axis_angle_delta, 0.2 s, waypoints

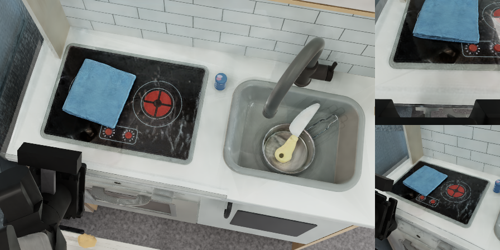R 236 96 25, 74 3 -67, 2 -100 -3, 35. Camera 92 -148 905, 32 6 -95, 18 -98 0

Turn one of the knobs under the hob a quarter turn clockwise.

position: -0.2 0.4 -0.1; rotation: -0.82 0.39 -0.42 2.7; gripper: 3.4
